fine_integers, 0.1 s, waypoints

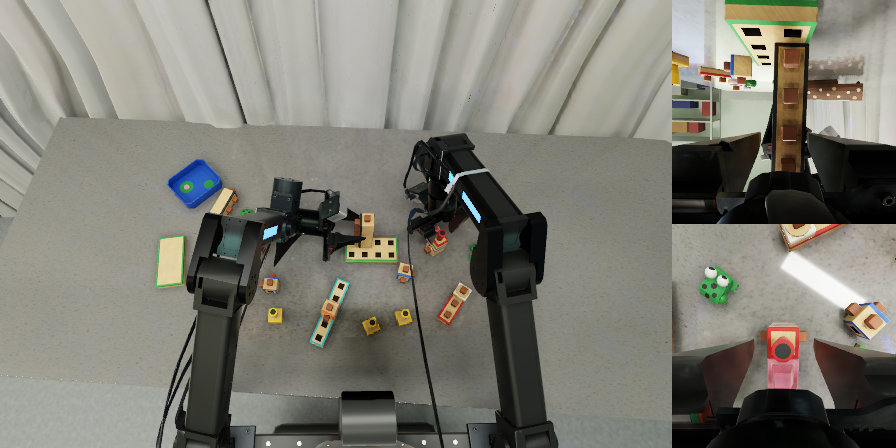R 430 -197 84, -25 -14 -96, -47 88 -1, 54. L 440 -11 105, -4 -97 -25, 100 -3 -3, 47. Camera 55 30 936, 43 1 -90, -1 -100 -2
42964,-19677,8398,6937,-27734,1089,5376,43971,-1120,10471,14037,13953,-11256,4663

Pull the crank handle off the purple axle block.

42409,-19963,6841,6907,-27609,959,5366,44067,-1118,10671,14055,14010,-11226,4816
